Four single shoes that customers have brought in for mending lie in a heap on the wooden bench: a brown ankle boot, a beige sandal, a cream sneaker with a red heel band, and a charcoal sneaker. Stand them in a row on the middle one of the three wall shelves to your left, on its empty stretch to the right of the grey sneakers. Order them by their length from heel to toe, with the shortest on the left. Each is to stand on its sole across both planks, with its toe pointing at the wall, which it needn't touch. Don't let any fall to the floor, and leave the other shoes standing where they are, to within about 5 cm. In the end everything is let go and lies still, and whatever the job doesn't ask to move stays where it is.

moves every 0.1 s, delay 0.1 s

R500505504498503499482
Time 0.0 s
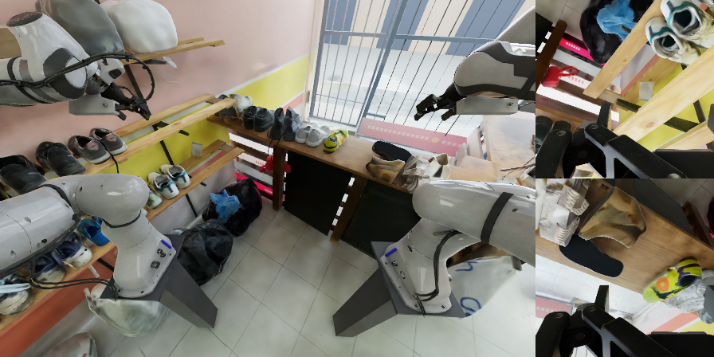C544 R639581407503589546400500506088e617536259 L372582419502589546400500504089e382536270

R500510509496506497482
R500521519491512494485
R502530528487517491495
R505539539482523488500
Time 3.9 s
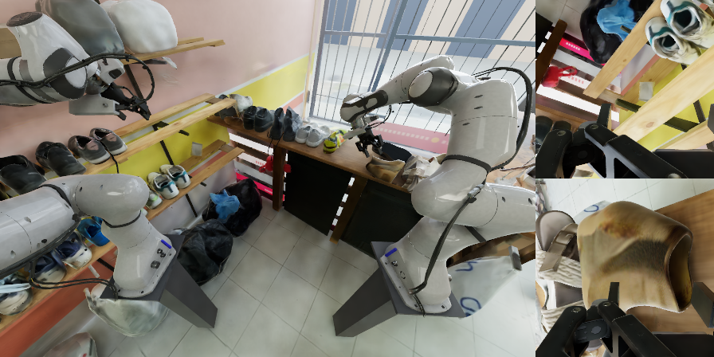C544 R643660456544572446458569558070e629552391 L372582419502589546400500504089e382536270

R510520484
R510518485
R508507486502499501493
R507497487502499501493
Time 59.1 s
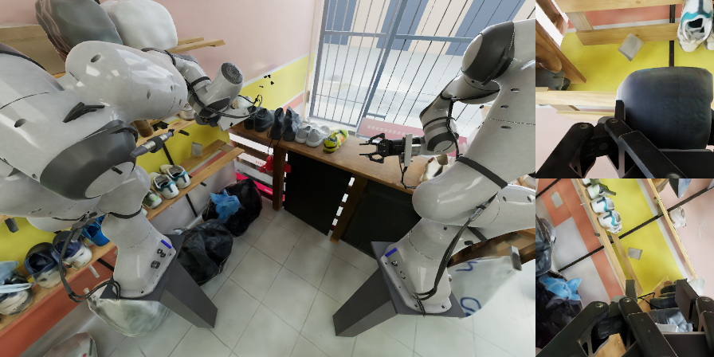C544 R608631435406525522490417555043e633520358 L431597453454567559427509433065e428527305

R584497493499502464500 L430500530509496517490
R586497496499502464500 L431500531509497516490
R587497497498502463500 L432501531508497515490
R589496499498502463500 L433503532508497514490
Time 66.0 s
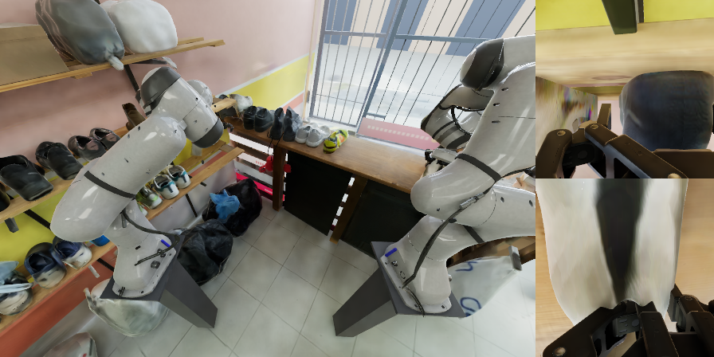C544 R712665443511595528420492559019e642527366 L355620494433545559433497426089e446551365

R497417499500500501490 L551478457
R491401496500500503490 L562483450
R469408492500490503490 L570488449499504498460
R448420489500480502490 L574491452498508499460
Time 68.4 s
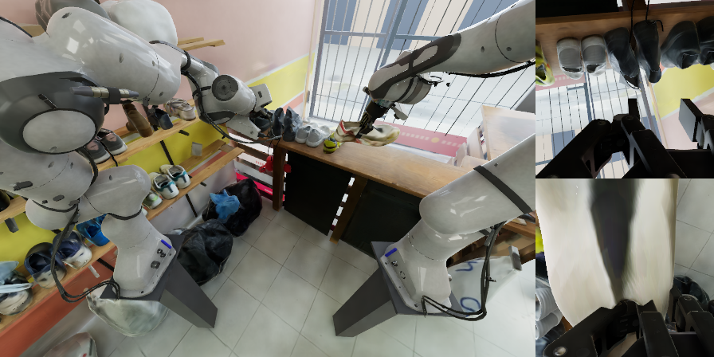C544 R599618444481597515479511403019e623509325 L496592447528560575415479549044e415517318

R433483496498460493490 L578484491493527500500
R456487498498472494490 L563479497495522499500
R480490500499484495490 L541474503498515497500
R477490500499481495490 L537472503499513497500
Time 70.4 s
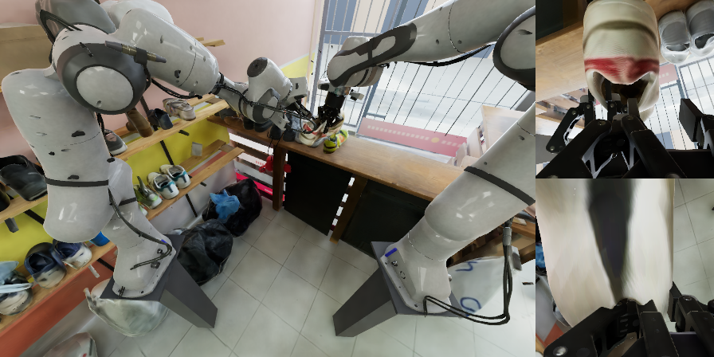C544 R561611443486599500552507415018e614511337 L540593446555567550445484582044e422520346

R499499496
R499500497
R500501498
R501502498
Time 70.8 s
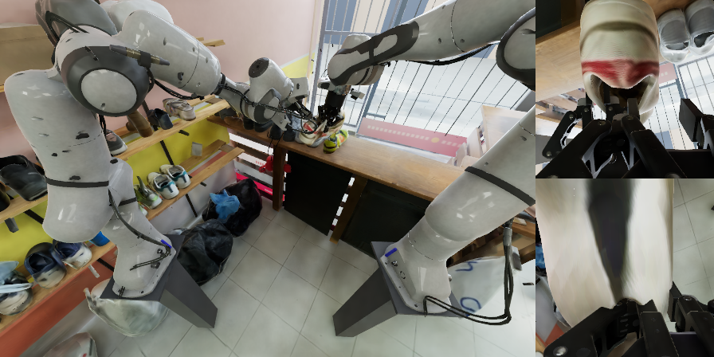C544 R560610443486599500552507415018e614511336 L540593446555567550445484582044e423520346

R502502499
R501502499 L498501500
R501502499 L498502499
L498502499
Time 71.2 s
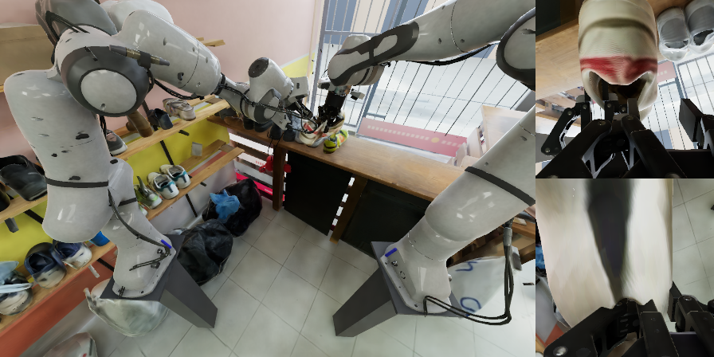C544 R561611442486599500551507414018e614511336 L540593446555566551445484582044e423520345

L498502499
L498501499
L498501499
hold
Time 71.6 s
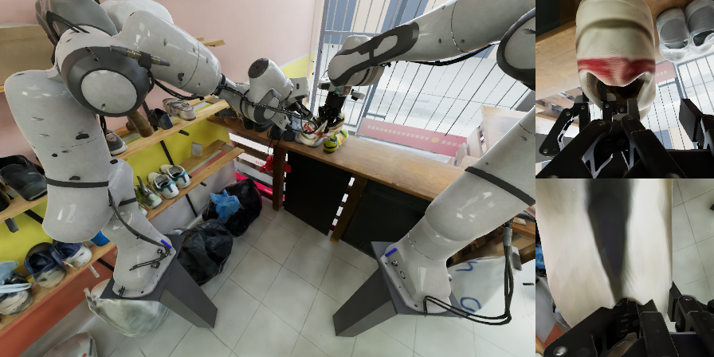C544 R561611442486599499551507414018e614511336 L540593446555566551445483582044e423520345

hold
hold
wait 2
L502502499500498502500
L504505500500496504500
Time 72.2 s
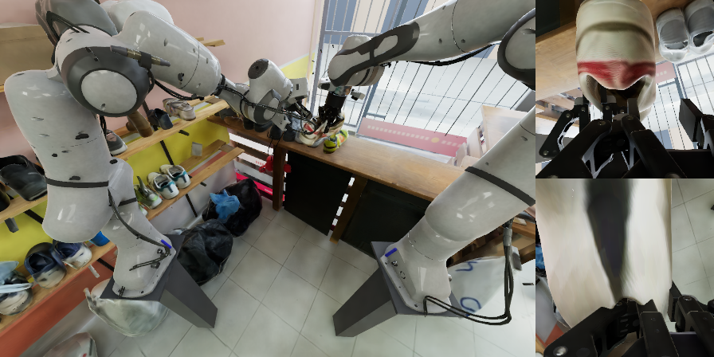C544 R561611442486599500551507414018e614511336 L540594446555566551445483582044e423520345

L512516507500494505500
L520527514499493506500
L525533523500494505500
L528535529500495504500
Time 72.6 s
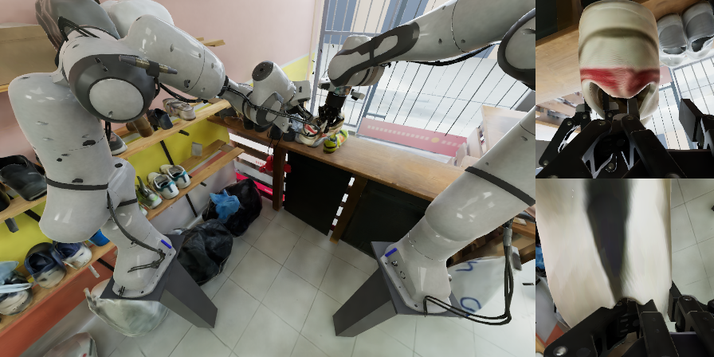C544 R561611442486599500551507414018e614511336 L542598447551568553443481580044e428523344

L526531529500496503500
L523526525499497501500
L517518518498498501500
R499498501 L512512512
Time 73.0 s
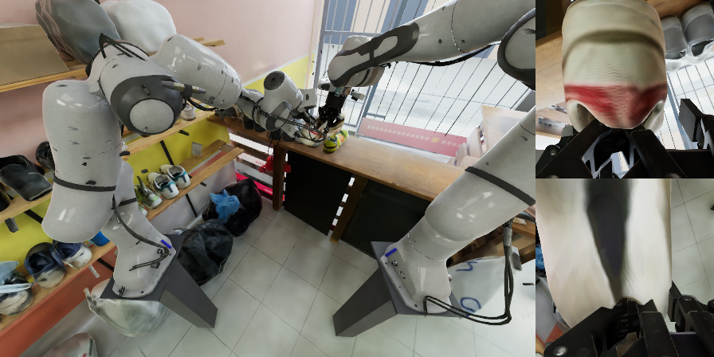C544 R561612442486599500551507414018e614511336 L547605453549568554442479578044e435529347

R499498501 L509507508498498501460e510510504
R499498501 L508504505498499501460e508508502
L507503503498499501460
L506502503499500501469
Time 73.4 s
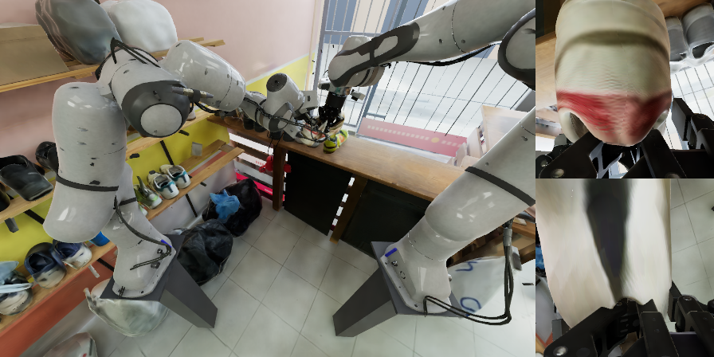C544 R561611442486599500551508414018e614511336 L548607454548569554441480578026e437531348

L503501503500500501478
L502501502500500501484
R497500499 L501501501500500500484
R497500498 L500501501500500500484
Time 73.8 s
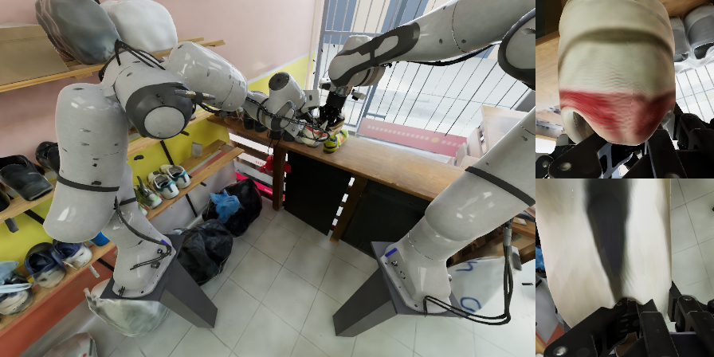C544 R561611443486599501551508414018e614511336 L549607455548569554441480578016e438532348

R497500498
R497500498
R497500498
R497500498
R497499498
R497499498
R497499498
R497499498
R497499498
R497499498
R497499498
R497499498
R497499498
R497499499
R497499499
R497499499
R497499499
R497499499500499500520
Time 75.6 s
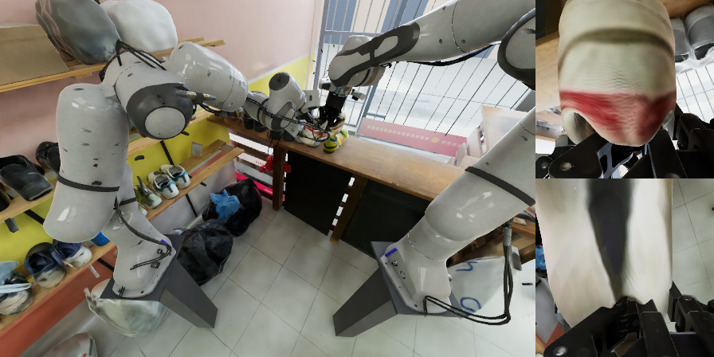C544 R561611443486599500551508414018e614511336 L549607455548570554441480578015e438532348

R497499499500499500520
R497499499500499500519
R502501500500501500512 L501496500
R509504502 L502491499
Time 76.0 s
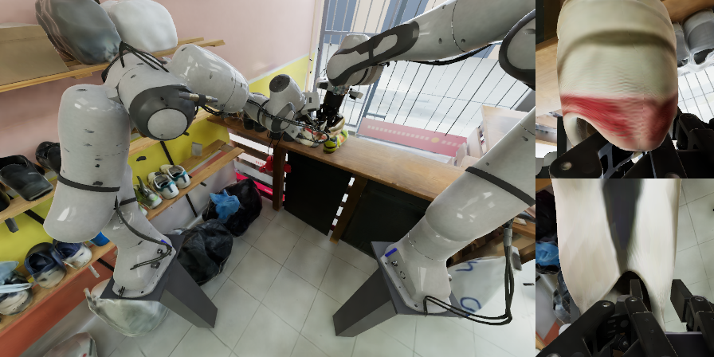C544 R558610442486599501553508416036e614511336 L549610455546571553441480578014e439533349

R512506502499503499500 L502487499
R511507501499503499500 L501488499
R508506501 L499492499
R504506500 L497495498
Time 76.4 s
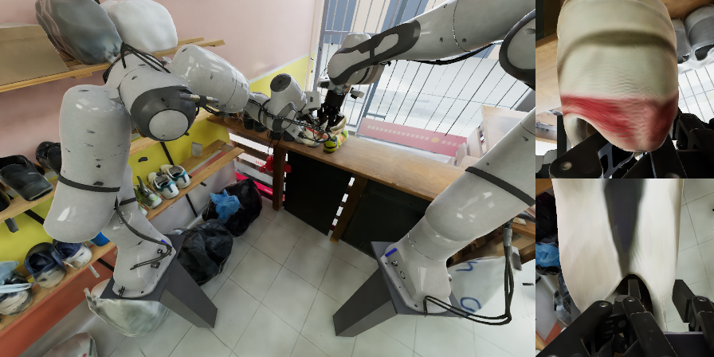C544 R560610442486599501552508415038e614511336 L550608455547570554441480578014e439533349

R501505499 L497497498
R500503500 L497499498
R499503500 L497499498
R501493500 L497499498
